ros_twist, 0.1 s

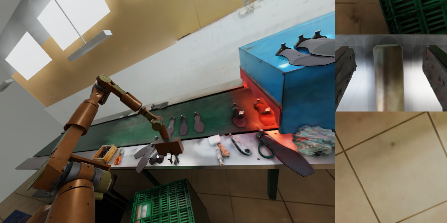R 524 -414 -344, 35 2 -94, 1 -100 -2, 84. L 533 474 26, -24 -12 -96, -44 90 0, 38. Base. Head 45 40. Camera 327 24 617, 52 71 -47, 59 -70 -40

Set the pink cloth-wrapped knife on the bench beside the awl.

right_twist: {linear: {x: 0.000, y: 0.000, z: 0.000}, angular: {x: 0.00, y: 0.00, z: 0.00}}
right_gripper: {position: 0.084}
left_twist: {linear: {x: 0.000, y: 0.000, z: 0.000}, angular: {x: 0.00, y: 0.00, z: 0.00}}
left_gripper: {position: 0.038}
cmd_vel: {linear: {x: 0.000, y: 0.000}, angular: {z: 0.00}}
head: {pan: 0.00, tilt: 0.00}
